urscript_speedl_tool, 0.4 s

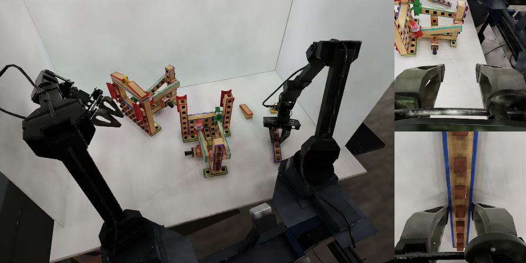R 348 811 631, -3 97 -26, 99 0 -13, 31. L -249 515 489, 78 62 -9, 7 -24 -97, 44. Camera 828, -1 76 65, 100 1 0

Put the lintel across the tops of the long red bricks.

speedl(in_tool([-0.035, -0.005, -0.060, -0.01, -0.08, 0.02]), a=5) # right
rq_move(255) # right
speedl(in_tool([0.000, 0.000, 0.000, 0.00, 0.00, 0.00]), a=5) # left
rq_move(89) # left
